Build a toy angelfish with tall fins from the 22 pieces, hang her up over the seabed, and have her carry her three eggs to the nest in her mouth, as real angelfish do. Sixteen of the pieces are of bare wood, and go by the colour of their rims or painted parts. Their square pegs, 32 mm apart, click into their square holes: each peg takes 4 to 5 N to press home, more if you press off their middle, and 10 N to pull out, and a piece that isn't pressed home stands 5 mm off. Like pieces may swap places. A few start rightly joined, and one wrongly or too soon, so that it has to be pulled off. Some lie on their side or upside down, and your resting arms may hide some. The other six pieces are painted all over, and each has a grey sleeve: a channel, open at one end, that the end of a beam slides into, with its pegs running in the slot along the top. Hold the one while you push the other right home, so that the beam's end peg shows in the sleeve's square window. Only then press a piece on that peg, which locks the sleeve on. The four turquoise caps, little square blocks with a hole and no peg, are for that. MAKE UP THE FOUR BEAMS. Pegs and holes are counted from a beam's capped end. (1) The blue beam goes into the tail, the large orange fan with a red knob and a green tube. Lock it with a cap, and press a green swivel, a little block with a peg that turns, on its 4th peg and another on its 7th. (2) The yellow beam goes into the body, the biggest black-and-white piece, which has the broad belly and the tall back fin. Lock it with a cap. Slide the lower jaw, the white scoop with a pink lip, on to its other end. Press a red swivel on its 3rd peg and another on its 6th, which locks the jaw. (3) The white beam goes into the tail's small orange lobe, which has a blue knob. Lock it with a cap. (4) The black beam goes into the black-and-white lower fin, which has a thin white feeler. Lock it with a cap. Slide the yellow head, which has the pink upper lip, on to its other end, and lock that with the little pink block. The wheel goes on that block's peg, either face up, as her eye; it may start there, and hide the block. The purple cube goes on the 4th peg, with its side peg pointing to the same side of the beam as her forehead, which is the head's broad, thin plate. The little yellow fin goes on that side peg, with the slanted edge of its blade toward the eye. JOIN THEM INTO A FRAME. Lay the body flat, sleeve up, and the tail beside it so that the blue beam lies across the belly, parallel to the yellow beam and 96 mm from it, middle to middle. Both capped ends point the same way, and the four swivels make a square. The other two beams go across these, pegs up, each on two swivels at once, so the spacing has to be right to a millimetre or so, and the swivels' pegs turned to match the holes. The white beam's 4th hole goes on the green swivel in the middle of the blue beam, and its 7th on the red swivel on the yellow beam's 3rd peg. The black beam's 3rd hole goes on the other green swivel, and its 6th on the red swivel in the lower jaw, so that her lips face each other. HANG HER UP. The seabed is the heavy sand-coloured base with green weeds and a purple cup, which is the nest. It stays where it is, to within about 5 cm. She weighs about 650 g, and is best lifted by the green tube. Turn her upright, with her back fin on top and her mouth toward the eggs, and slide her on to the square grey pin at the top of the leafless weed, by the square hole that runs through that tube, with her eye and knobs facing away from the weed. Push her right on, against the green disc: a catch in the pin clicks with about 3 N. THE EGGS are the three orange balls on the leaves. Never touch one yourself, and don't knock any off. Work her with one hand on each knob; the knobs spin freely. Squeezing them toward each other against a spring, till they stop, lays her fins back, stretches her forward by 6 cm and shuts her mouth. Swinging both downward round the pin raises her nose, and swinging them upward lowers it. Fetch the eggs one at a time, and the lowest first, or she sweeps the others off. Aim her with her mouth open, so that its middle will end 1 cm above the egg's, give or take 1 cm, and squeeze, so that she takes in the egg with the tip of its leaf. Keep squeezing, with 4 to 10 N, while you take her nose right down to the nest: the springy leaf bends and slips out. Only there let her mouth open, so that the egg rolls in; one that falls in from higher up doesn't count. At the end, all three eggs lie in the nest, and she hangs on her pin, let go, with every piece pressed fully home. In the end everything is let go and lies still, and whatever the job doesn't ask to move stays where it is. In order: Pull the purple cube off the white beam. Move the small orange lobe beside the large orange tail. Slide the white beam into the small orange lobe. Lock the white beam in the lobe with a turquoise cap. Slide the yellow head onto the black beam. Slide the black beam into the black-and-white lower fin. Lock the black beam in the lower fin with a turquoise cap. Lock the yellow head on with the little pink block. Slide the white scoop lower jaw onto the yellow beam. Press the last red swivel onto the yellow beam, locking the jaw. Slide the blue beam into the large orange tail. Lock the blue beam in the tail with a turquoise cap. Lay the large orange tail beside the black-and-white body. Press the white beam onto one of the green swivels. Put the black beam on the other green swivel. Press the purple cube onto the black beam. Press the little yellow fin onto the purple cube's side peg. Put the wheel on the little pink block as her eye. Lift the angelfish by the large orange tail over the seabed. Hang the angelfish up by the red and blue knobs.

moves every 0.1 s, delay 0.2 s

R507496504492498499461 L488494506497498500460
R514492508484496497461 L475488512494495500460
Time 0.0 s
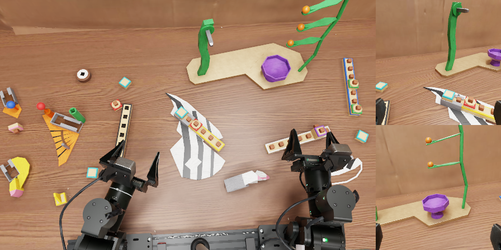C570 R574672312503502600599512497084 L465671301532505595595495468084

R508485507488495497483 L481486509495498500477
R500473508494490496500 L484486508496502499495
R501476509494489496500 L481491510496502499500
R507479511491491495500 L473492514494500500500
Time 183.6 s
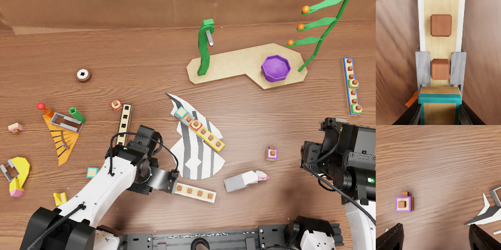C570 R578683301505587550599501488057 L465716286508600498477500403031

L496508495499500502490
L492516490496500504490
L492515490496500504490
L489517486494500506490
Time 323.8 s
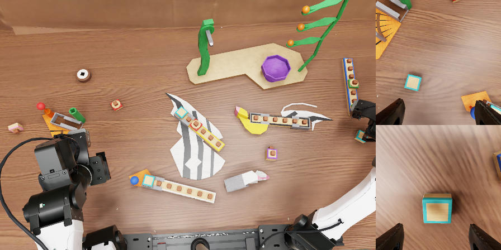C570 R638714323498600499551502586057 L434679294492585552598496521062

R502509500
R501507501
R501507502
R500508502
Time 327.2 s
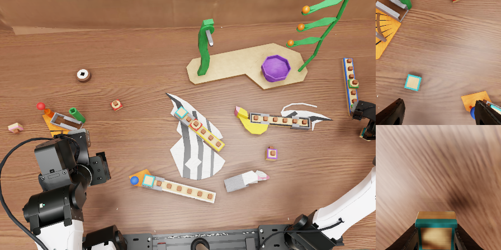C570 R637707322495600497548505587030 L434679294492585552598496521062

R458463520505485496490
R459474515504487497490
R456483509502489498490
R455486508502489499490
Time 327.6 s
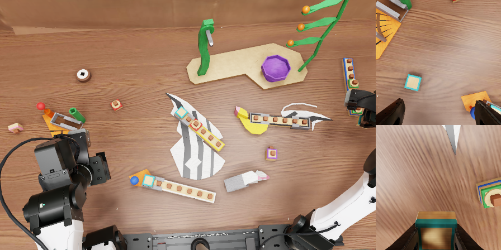C570 R624698328497600500534501594030 L434679294492585552598496521062

R456486509503490498490
R457486510503491498490
R456487510503491498490
R459488509503492499490
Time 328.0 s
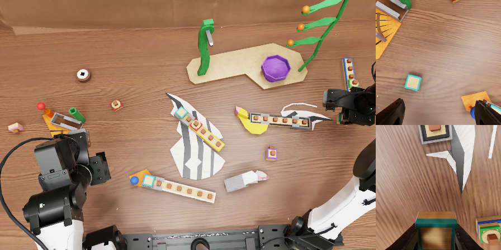C570 R610699331496600498523503597030 L434679294492585552598496521062

R465493507503492498490
R473496506504493498490
R480496504504494498490
R487497502503496498490
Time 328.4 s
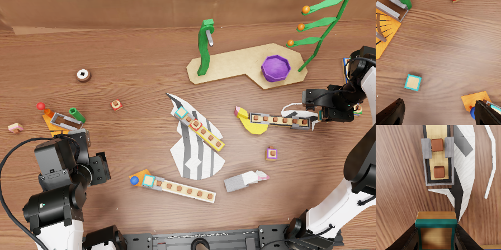C570 R597703334497600498513502599030 L434679294492585552598496521062

R492496501503497498490
R494497501503498498490
R496494500503498499490
R496493500502498499490
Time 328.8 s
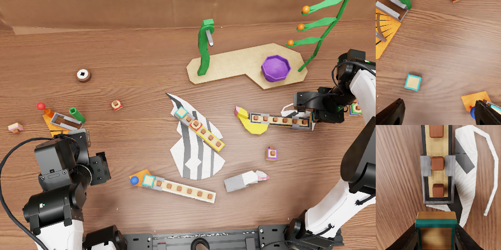C570 R596706334497600499511501599030 L434679294492585552598496521062

R495494501502498499490
R495496501502498499490
R495498500
R494498500
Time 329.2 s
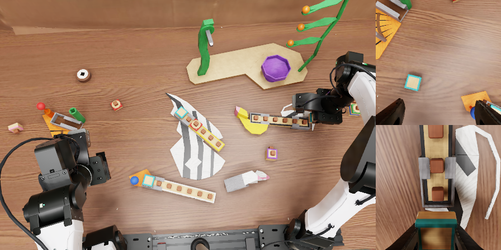C570 R596708334497600500511501599030 L434679294492585552598496521062

R495497501
R495495500
R495494500
R495494500
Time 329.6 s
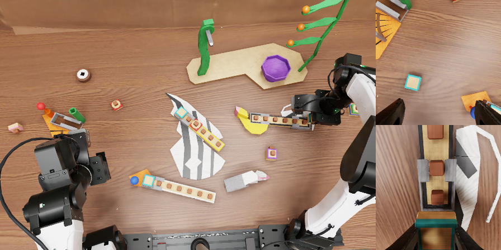C570 R595709334497600500511500599030 L434679294492585552598496521062

R495493500
R495493500
R495493500
R495493500
R495493500
R497493500
R499494500
R500494501
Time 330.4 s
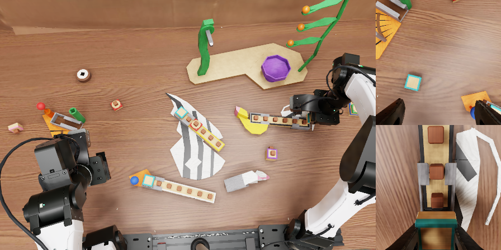C570 R594709334497600500510500600030 L434679294492585552598496521062

R500494500
R500494501
R500494500
R500494500
R500494500
R500494500
R500494500
R500494501
R500495500
R500496500
R500497500
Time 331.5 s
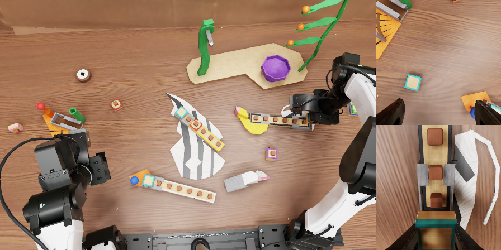C570 R594708335497600501510499600030 L434679294492585552598496521062

R500498500
R501498500
R501498499
R501498499
R501498499
R501498499
R501498499
R501498499
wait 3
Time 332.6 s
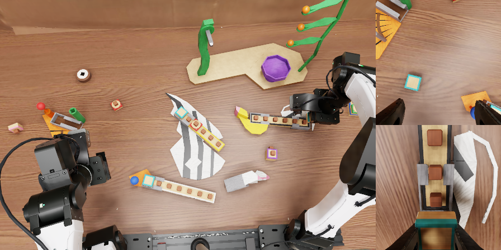C570 R594708334497600501510499600030 L434679294492585552598496521062

hold
R499503500
R498506500
R496508500
R495509501499500499490
R495509503
R496511503
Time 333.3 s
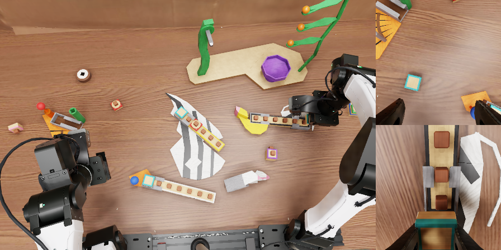C570 R593709333497600500509500600030 L434679294492585552598496521062

R497511502
R499510501
R500508501
R500508501
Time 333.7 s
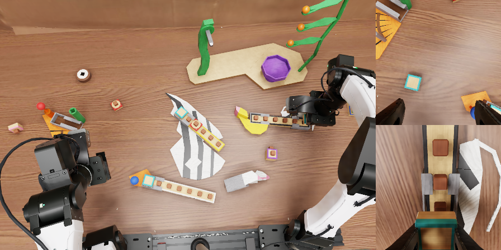C570 R592710334498600500509500600030 L434679294492585552598496521062

R500508501
R500508501
R500507502
R500507502
R500507502
R500507502
R500507502
R500507502
R500507501
R500507499
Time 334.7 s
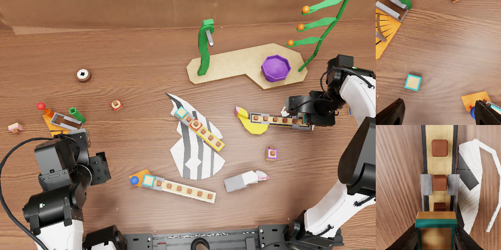C570 R592710334498600501510499600030 L434679294492585552598496521062

R500507499
R499506498
R499506498
R499507499
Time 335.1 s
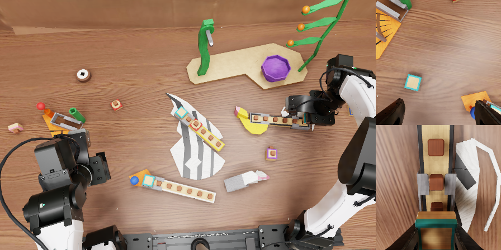C570 R592710335499600502510499600030 L434679294492585552598496521062

R499508499
R499509500
R499510500
R500509500
R500507499
R500506499
R500505499
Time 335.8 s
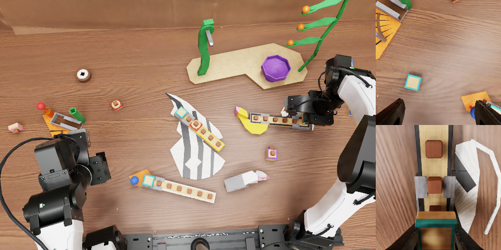C570 R592712335499600501510499600030 L434679294492585552598496521062

R500505499
R500505499
R500505499
R500505499
R500505499
R500503500
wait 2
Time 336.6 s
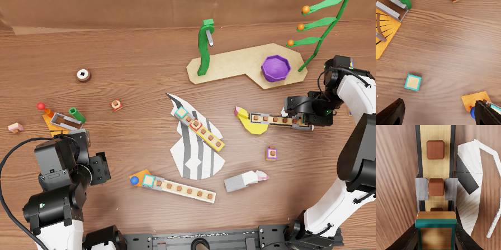C570 R592713335498600500510500600030 L434679294492585552598496521062

hold
R500503500
R500505500499500501490
R500507499
R500508498498500501490
R500505499
R500503499
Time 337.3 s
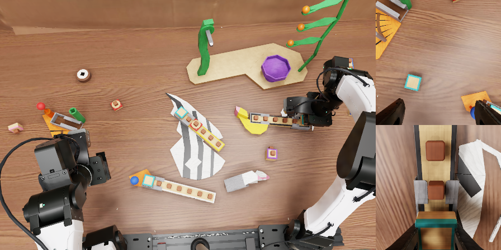C570 R592715335498600499510502600030 L434679294492585552598496521062

hold
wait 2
R500514493496500500490
R500527485493500501490
R500525485493500501490
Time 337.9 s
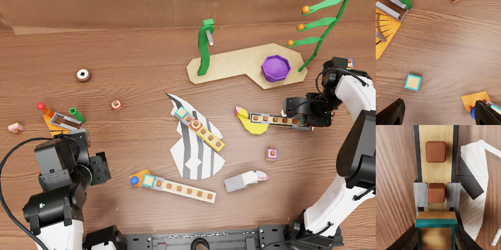C570 R592716334498600498510502600030 L434679294492585552598496521062

R499527479490501501490
R499535473487501501490
R499535473487501501490
R498535473487501502490
R498534474487501502490
R498534474487501502490
R499526480490501502490
R499518486494500501490
R499510492497500501490
R500502498499500500490
R500502498
R500502498
R500502498
R500502498
R500503498
R500502498
R500502498
R500502498
R500502498
R500502498
R500502498
R500502498
R500502498
R500502498499500500528
R500502498499500500528
R500502498499500500523
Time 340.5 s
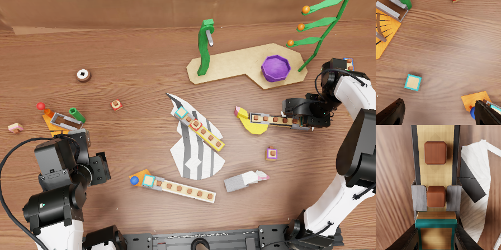C570 R592717334498600498510502600034 L434679294492585552598496521062

R500502498
R500501498
R500501498
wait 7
R501485503502501500500 L491496504502499501495
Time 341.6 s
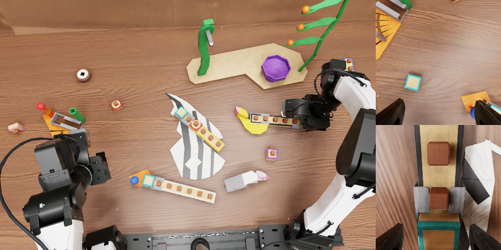C570 R592717334498600497510503599057 L434679294492585552598496521062

R502471506504502500500 L483491508503499501495
R503456511506503500500 L476486512505499502500
R505456518509502499500 L484487512504501501500
R505456520512507499500 L480489516506502501500
R503460515512511501500 L472492519507501501500
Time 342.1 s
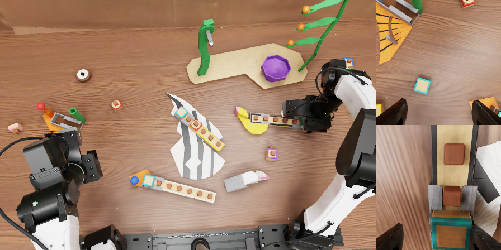C570 R592714333497600494510506599057 L427678296488584553597498525057

R502460512512515503500 L464492522507501502500
R501464512511512503500 L477493516505503501500
R501464510511513503500 L477494517506503501500
R500464508510514503500 L472491520508502502500
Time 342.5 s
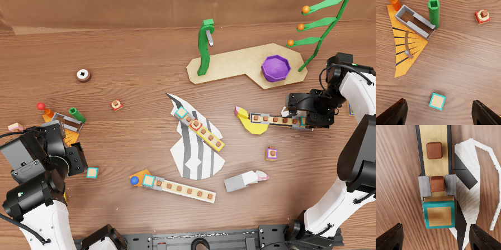C570 R592708334496600500521501598057 L416678301486582556596498528057

R500463507511516504500 L464492523508501502500
R500466507510514504500 L475494516505502501500
R500468505509514504500 L475494516506502501500
R498469502509515505500 L470492519507501502500
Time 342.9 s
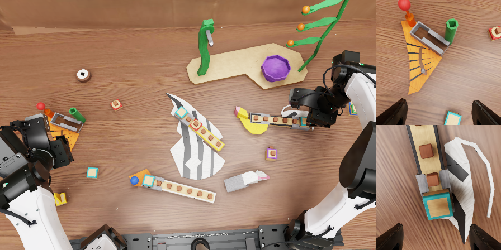C570 R591704334495600504532498595057 L406678306483579559596498529057

R498467501509517505500 L463492523508500502500
R498470501508513504500 L474494516506501501500
R497473498507514504500 L474494516506501501500
R496475495507515505500 L469493519507500502500
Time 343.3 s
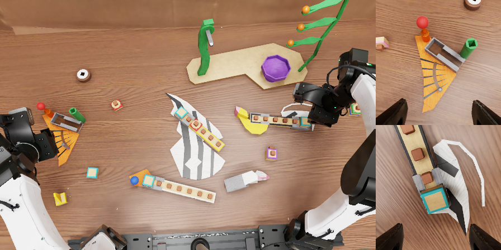C570 R591698334493599510545494589057 L395677311480575563595499531057

R496472492507517506500 L461493522508500502500
R497475495507513505500 L473495515506500501500
R496476494507513505500 L473494515506500501500
R494477491506514505500 L468492518507500501500
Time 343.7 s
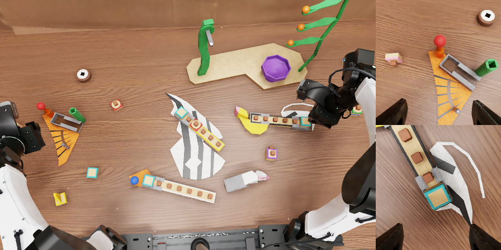C570 R591695332492599514556493582057 L385677316477571567594499533057

R494475490507517505500 L460493521507499502500
R496477493507514504500 L471496515505500501500
R496477492507514505500 L472497515506500501500
R495478491507515505500 L467495518507500502500
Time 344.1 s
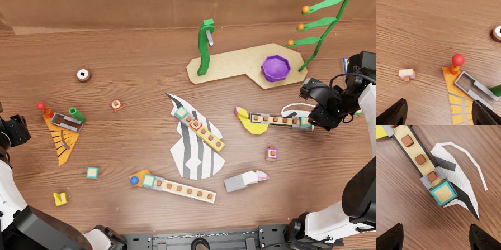C570 R589692330491598517565492575057 L375677321474568569594499535057

R494475490508516505500 L460496520508499502500
R495477493508513504500 L471499514505500500500
R495479492508514505500 L474506513506500500500
R494482489508515505500 L471512515507499501500
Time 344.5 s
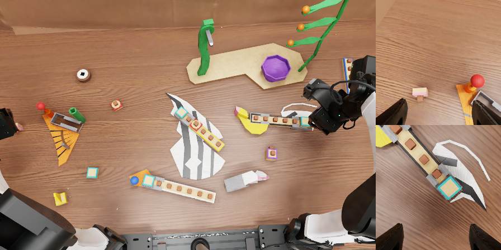C570 R588688326491597522575492566057 L364677326471563572593500537057

R494481488509517505500 L467519516507498500500
R493480487510518505500 L476531510506498499500
R493482486510519505500 L485536505507498499500
R492485486509519506500 L494543500506498498500
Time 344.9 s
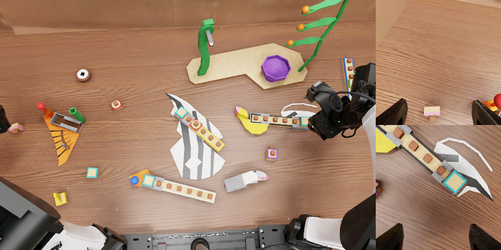C570 R586686322492596527584492554057 L355682332467557576592502538057

R491487484509520506500 L501556495504498495500
R490489482510522506500 L503560494503497494500
R492489486509518505500 L504547493502498494500
R492489485509519505500 L504537493501499494500
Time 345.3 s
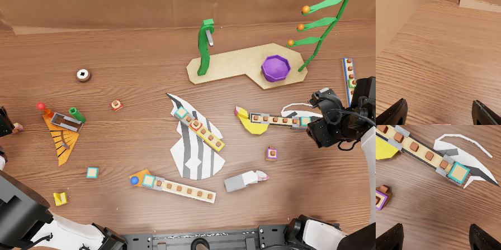C570 R584685315494594534593492537057 L352694333463548579591504541057

R491491483509521505500 L503528495501499496500
R490492479509522505500 L503527495501500496500
R492490483509521504500 L504528494499500495500
R495491486508519504500 L504526494499500495500
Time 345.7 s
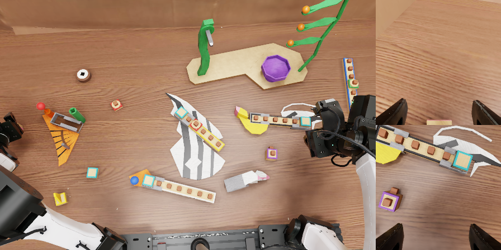C570 R581684308498591541599496515057 L352702333462547580591502542057

R498492492506514503500 L504519495500500496500
R498493493506512502500 L504515495500500497500
R497494494505510502500 L504512495500500497500
R497493493505510501500 L503512495499501497500
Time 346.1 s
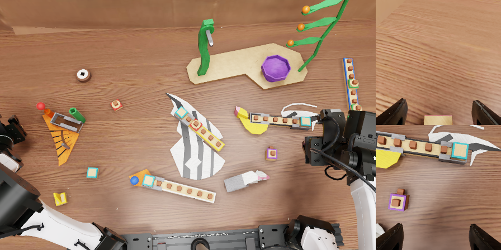C570 R580684304501589545600498501057 L352705333462547580591501542057

R498493493505510501500 L503512495499501496500
R498494492505510501500 L503511496499501496500
R498495491505509502500 L503511496499501496500
R499494493504507501500 L503511496500501497500
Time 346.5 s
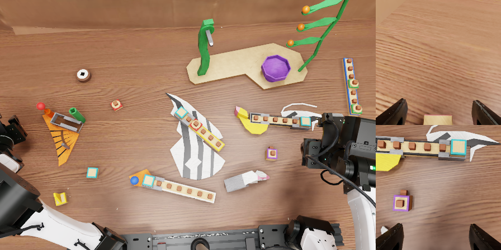C570 R579684303503588547600500494057 L352705333462547580591501542057

R499495495503505501500 L503510496500501497500
R499495497502503500500 L503511496500501497500
R499496497 L503510496500500497500
R500496498 L503510496500500497500
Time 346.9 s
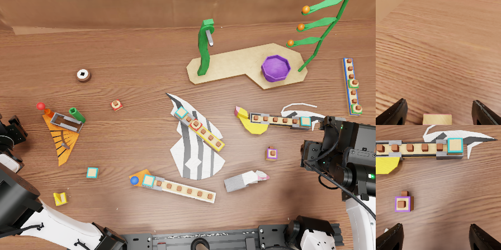C570 R578683302504587548599501489057 L352705333462548579591501542057

R500496498 L503510496499500497500
R500495498 L503511495499500497500
R500495498 L503510495499501497500
R500495498 L503510496499501497500
R500495498 L503510496499501497500
R500495498 L503510496499500497500
R500496498 L503510496499500497500
R500497499 L503510495499500497500
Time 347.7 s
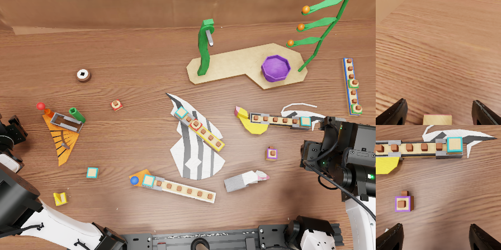C570 R578683301505587549599501488057 L352705333462547580591501542057

L503511495499501497500
L503510496499501497500
L503510496499501497500
L503511496499501497500
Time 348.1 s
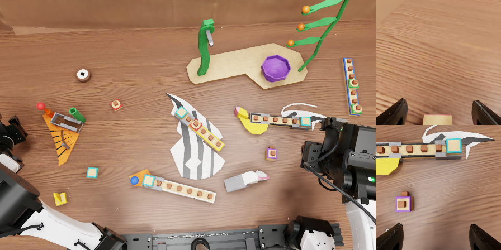C570 R578682301505587550599501488057 L352705333462548580591501542057

L503511496499500496500
L504511496499501496500
L503511496499501496500
L503510496499501497500
L503510496500501497500
L503510496500501497500
L503510496500501497500
L503510496499501497500
L503510496499500497500
L503510496500500497500
L503510496500500497500
L503510496499500497500
L503511495499501497500
L503510495499501497500
L503510496499501497500
L503510496499501497500
L503510496499500497500
L503510496499500497500
L503510496499501497500
L503510496499501497500
L503510496499501497500
L503510496499500497500
L503510496499500497500
L503510496499501497500
L503510496499501497500
L503510496499500497500
L503509496
L502509496
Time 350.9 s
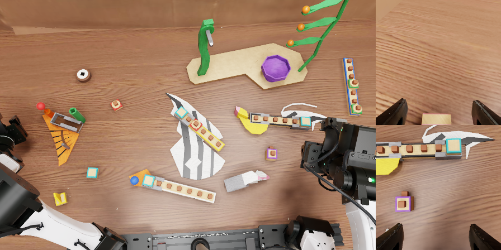C570 R578682301505587550599501488057 L353706333463548580591500542057

L503509496
L503509496
L502509496
L503509496
L502509496
L503509496
L502508496
L502509496
L502509496
L503509496
L501514494499500497500
L499519493499500497500
L499524493499500497500
L500523494
L501520495
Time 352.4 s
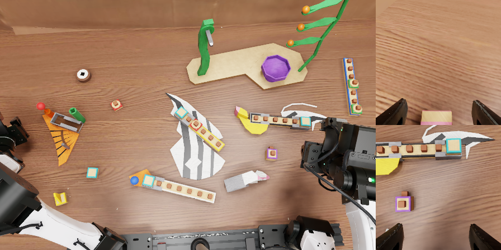C570 R578682301505587550599501488057 L352709332463549579590499543057

L502515495
L502514495
L502514496
L502516495
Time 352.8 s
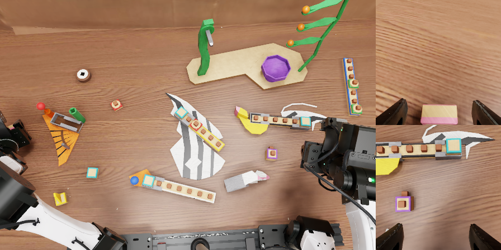C570 R578682301505587550599501488057 L352713332463549579590499543057

L503515495
L503514495
L502512496
L502511496
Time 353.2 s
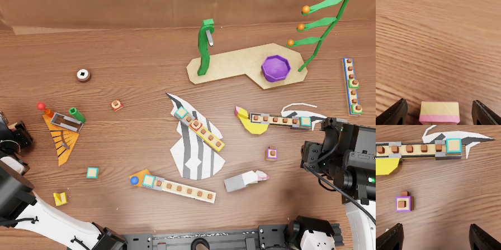C570 R578682301505587550599501488057 L352715332463549579590499543057

L502510495
L502507496
L502507496
L502507496
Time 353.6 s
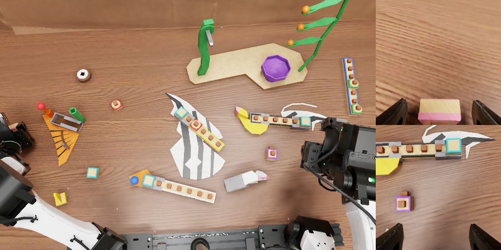C570 R578682301505587550599501488057 L352717332463549579590499543057

L502507496
L502507496
L502507496
L502506496
L501503497
hold
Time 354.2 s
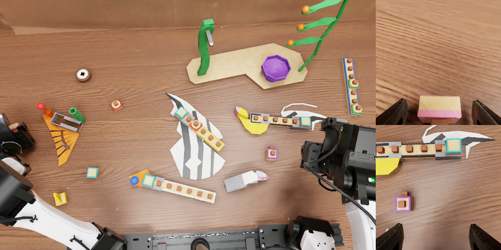C570 R578682301505587550599501488057 L352718331464550579591498542057

hold
hold
hold
L500500500501500500460
L500500500500500500460
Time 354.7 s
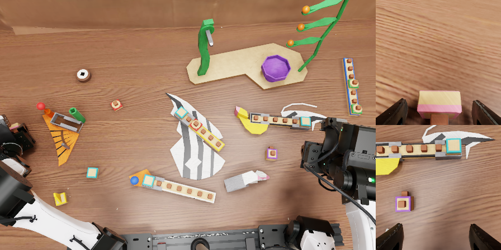C570 R578682301505587550599501488057 L353718331464550579591498542057

L500501500500500500465
L501501500500500499471
L501501500500500499471
L501501500500500499471
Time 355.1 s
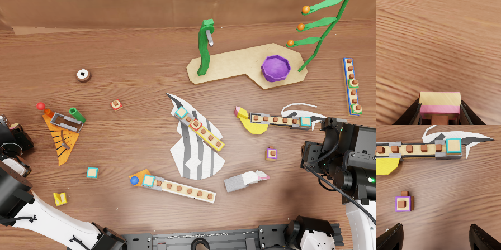C570 R578682301505587550599501488057 L352718331464549579591498542031

L500501500
L500501499
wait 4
L502481499499499499490
L503460498498499499490
L519446497494498497490
L531436499493496498490
